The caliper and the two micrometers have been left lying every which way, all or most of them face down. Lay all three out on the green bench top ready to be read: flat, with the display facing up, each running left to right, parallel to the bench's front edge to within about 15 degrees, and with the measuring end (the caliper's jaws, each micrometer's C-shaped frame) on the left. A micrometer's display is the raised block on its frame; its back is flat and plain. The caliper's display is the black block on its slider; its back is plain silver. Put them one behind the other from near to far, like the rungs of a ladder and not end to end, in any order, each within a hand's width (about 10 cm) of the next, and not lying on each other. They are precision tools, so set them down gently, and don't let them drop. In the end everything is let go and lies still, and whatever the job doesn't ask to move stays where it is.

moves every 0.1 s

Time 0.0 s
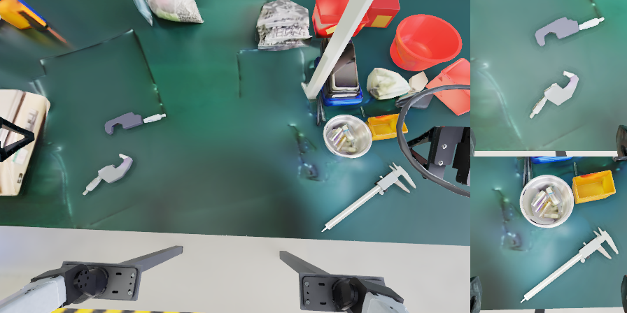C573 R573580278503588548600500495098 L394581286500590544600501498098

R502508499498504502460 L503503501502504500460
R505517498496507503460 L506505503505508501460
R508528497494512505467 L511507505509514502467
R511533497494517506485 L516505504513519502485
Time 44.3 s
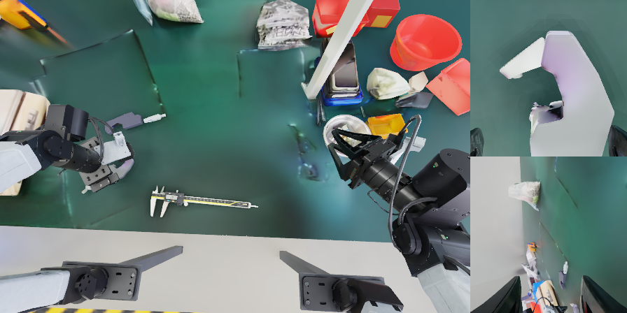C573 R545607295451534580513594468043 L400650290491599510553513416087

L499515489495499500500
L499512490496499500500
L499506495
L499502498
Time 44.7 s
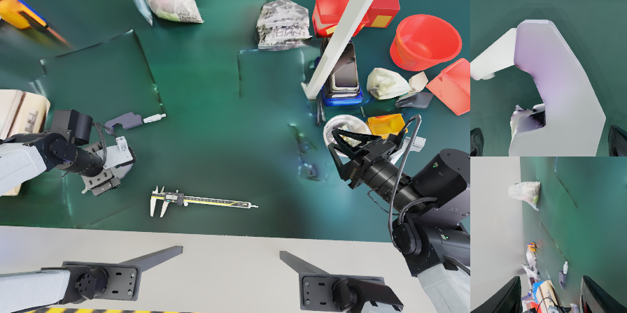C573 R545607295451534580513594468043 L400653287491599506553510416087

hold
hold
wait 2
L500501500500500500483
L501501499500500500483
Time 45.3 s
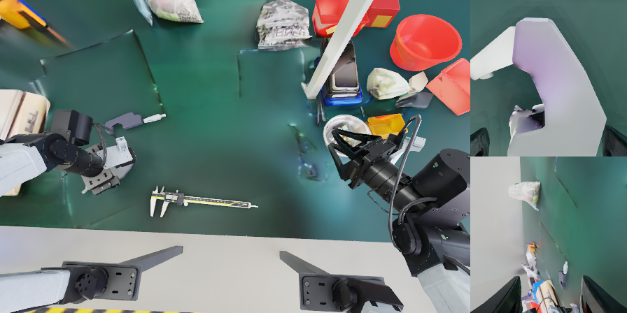C573 R545607295451534580513594468043 L400654287491599506553510416079

L501500499500500500460
L501500499500500500460
L501499500500500500460
L500499501500500500460
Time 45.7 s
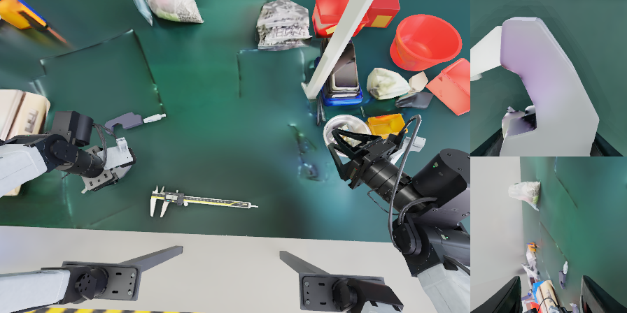C573 R545607295451534580513594468043 L400654287491599505553509416053

L500499501500500500460
L500499501500500500460
L500487501
L500476501
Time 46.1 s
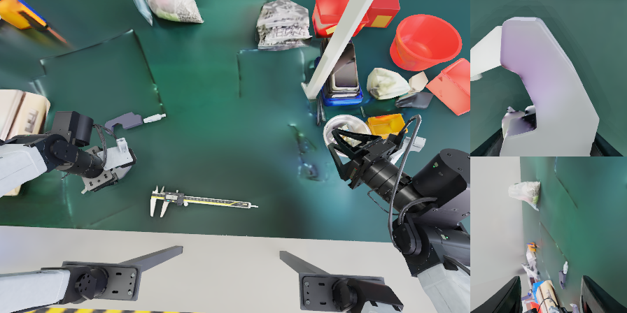C573 R545607295451534580513594468043 L400654285491600502553507416053

L500465504
L500456514506500501490
L500459522511500501490
L500468522511500501490
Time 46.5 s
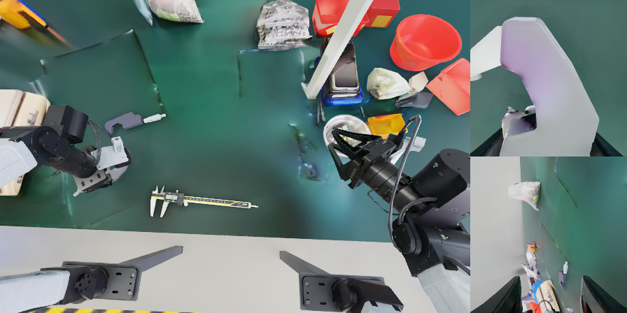C573 R545607295451534580513594468043 L400648284491600499553504415053

L500478516509500500490
L501482513507500500490
L501482513507500500490
L501482513507500500490
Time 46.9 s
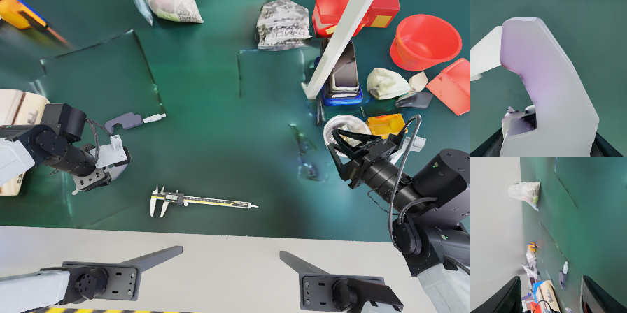C573 R545607295451534580513594468043 L400646285491600500553505415053

L501484512507500500490
L501488508505500500490
L501495503
hold
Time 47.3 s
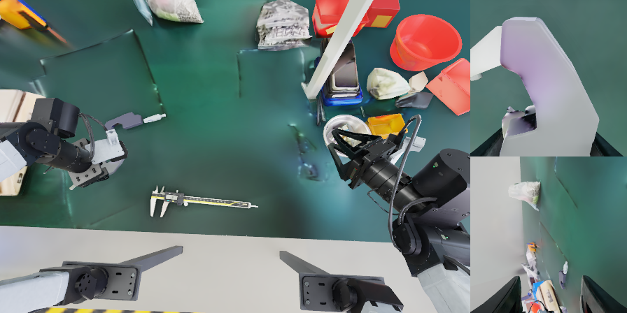C573 R545607295451534580513594468043 L400643287491599506553510416053

hold
hold
R498501500500498501500 L506498501503497497490
R495501499 L511496502506494495490
R490501499501495502500 L519493503509490490490
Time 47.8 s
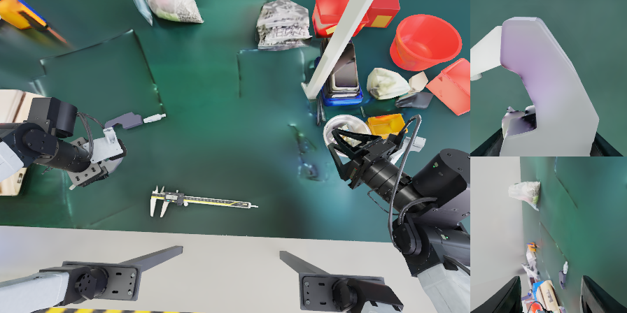C573 R545607295451534580513594468043 L400641289491599510557513419053

R486502499502493503500 L528493502511488486490
R480504497502490504500 L534497498509487482490
R475510494500488505500 L536500494507487480490
R473513492499487506500 L537501495506486478490
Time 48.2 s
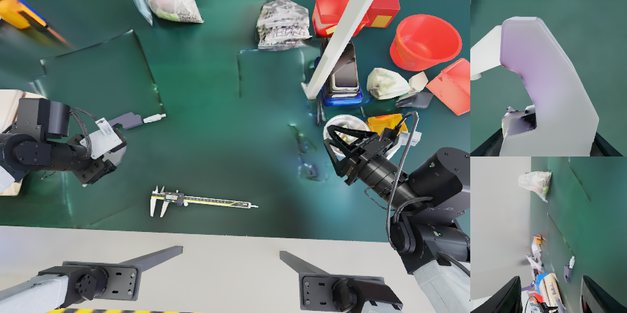C573 R541604296445527579513596476043 L408636292503597525569516429053

R472514492499487506500 L537500495506486477490
R472514491499486506500 L538499495505487476490
R472514491498486506500 L539499495504488475490
R473514490498486506500 L540499495503490474490
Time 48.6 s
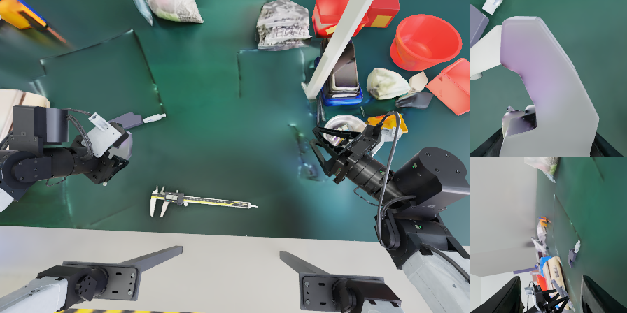C573 R533605295435521573511598482043 L417632294518591538580509441053

R473513490498486506500 L540499495502490473490
R473514490497485505500 L540498494500492472490
R473514490497485505500 L541498494499493471490
R473513489498485505500 L541497494498495470490
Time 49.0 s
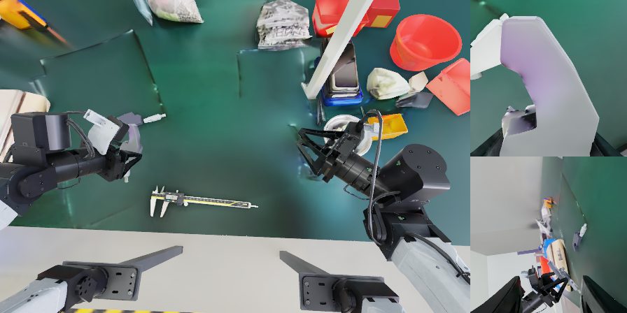C573 R526605295425516564510599486043 L427628296535581548586493450053

R473512489498485505500 L542497493496496470490
R474514488497485504500 L542497492495498470490
R474514488497485504500 L542496492494499470490
R474512489498485504500 L542496491492501470490
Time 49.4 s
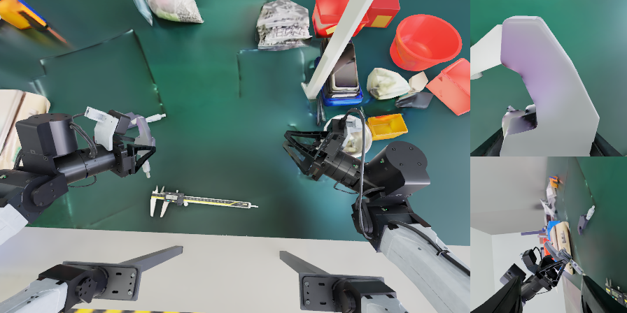C573 R519606294417512555508599490043 L438624299552567553584471454053

R475511489498485504500 L542495491491502470490
R475510489497485504500 L543497490489505470490
R475508490498485503500 L542501489487507471490
R475506491499484503500 L542505488484509472490
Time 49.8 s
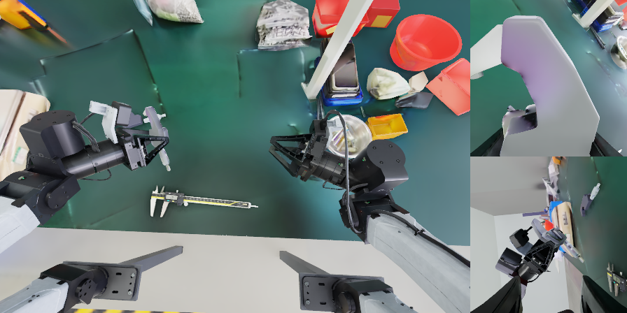C573 R511609292410509543506599491043 L449617301570549553571448453052

R475502493501484503500 L541505488483510473490
R475500493501484503500 L541504487482513474490
R475501493501484503500 L541505487481514475490
R476502493501485503500 L541504487480516477490
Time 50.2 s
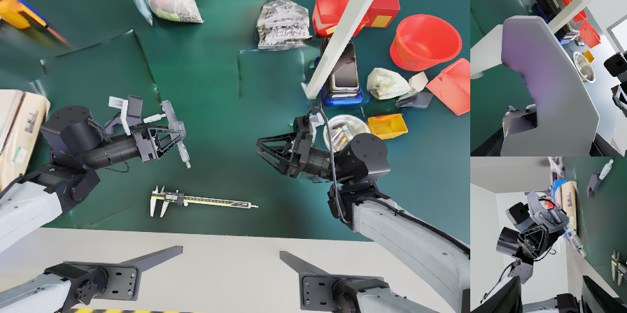C573 R505609291406506532504600494043 L459614303583534545554430453052

R476503493500485503500 L541501488480518479490
R476503492499485502500 L540496490481519480490
R477503493500485502500 L540487494484520481490
R484502494500488502500 L529489493488516486490
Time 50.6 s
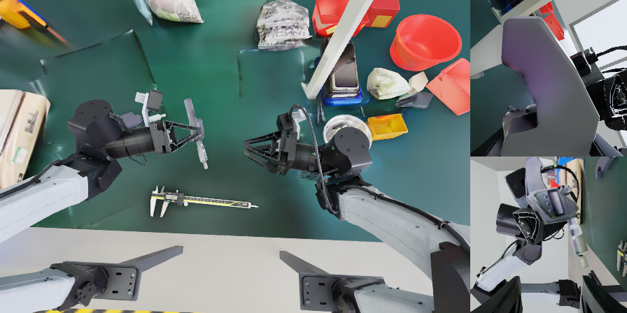C573 R497609290402502518502600497043 L472612303594519527529413459052

R487503494499490501500 L526493491488516489490
R488503494499491501500 L524495492489516491490
R487502495500491501500 L525496494490516492490
R489503495500492501500 L520498493492513494490
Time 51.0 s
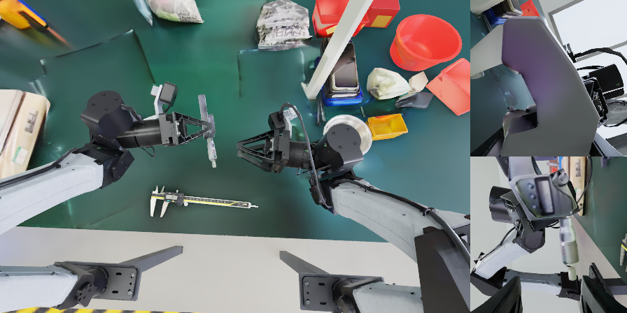C573 R494609289401501512501600498043 L479609303598511515516408465052

R492503496499493500500 L516499493493512495490
R493503496499494500500 L514500494495511496490
R494503497499495500500 L514500495496510497490
R494505496499495500500 L513501494496510497490
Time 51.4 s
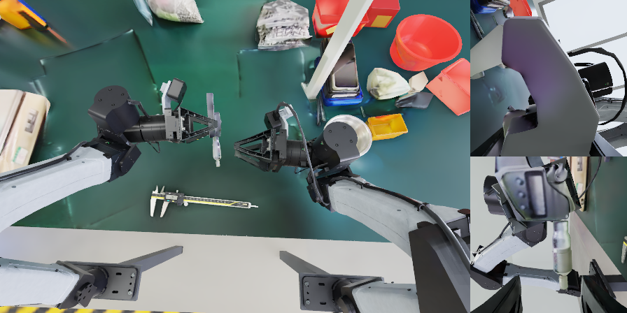C573 R493609289400501509500600498043 L482607303599508508510405469052

R494504497499495500500 L513501494497510497490
R494503497499495500500 L512502495496510497490
R495503497500496500500 L511504495497508498490
R496503497499496500500 L508505495498507499490
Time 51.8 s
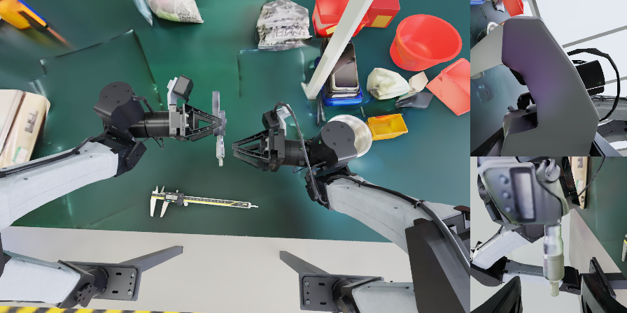C573 R492609289400500507500600498043 L485606303600505502506404472052

R496504497499497500500 L506506495499505500490
R496503497499497500500 L504506496500504500490
R497503497 L504506496500504500490
R498503498 L504506496500504500490
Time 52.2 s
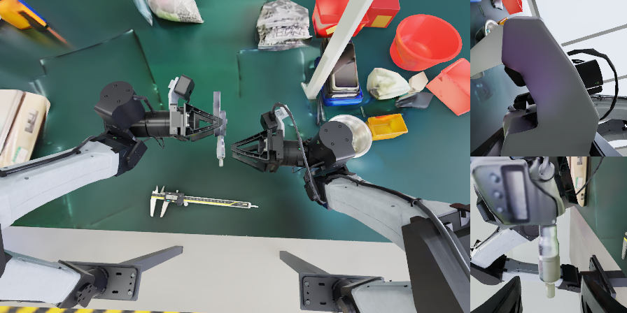C573 R491610288400501505500600497043 L485606303600505501505404472052

R499501499 L504506496500504500490
L504506496500503500490
L502504497
hold
